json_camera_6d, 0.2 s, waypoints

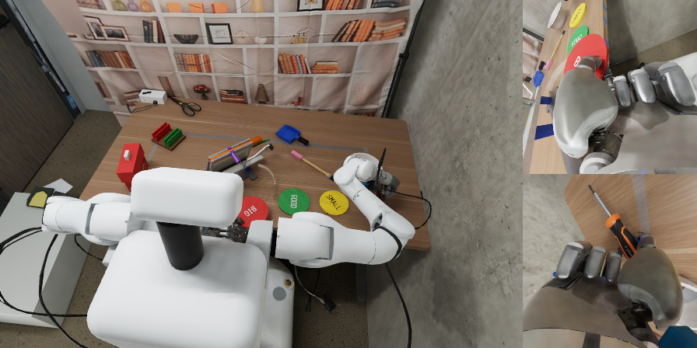R 486 102 1259, 10 88 47, -97 19 -14, 34, tips -65 -144 231, -62 -189 232, -31 -148 132, -10 -150 128, 9 -157 121. L -69 192 1196, 99 -5 12, -6 68 74, 4, tips -52 163 212, -54 177 214, -28 156 122, -8 158 118, 12 163 109. Camera 1106, 0 -61 -79
{"right": {"position": [0.486, 0.102, 1.259], "rotation": [0.216, 0.442, -0.871, -0.971, 0.191, -0.144], "gripper": 0.034, "thumb": [-0.065, -0.144, 0.231], "index": [-0.062, -0.189, 0.232], "middle": [-0.031, -0.148, 0.132], "ring": [-0.010, -0.150, 0.128], "little": [0.009, -0.157, 0.121]}, "left": {"position": [-0.069, 0.192, 1.196], "rotation": [0.115, 0.736, -0.667, -0.057, 0.675, 0.735], "gripper": 0.004, "thumb": [-0.052, 0.163, 0.212], "index": [-0.054, 0.177, 0.214], "middle": [-0.028, 0.156, 0.122], "ring": [-0.008, 0.158, 0.118], "little": [0.012, 0.163, 0.109]}}

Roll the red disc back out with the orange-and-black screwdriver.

{"right": {"position": [0.486, 0.093, 1.253], "rotation": [0.220, 0.445, -0.868, -0.970, 0.196, -0.145], "gripper": 0.000, "thumb": [-0.065, -0.144, 0.231], "index": [-0.062, -0.189, 0.232], "middle": [-0.031, -0.148, 0.132], "ring": [-0.010, -0.150, 0.128], "little": [0.009, -0.157, 0.121]}, "left": {"position": [-0.070, 0.189, 1.195], "rotation": [0.116, 0.738, -0.665, -0.059, 0.673, 0.737], "gripper": 0.000, "thumb": [-0.052, 0.163, 0.212], "index": [-0.054, 0.177, 0.214], "middle": [-0.028, 0.156, 0.122], "ring": [-0.008, 0.158, 0.118], "little": [0.012, 0.163, 0.109]}}
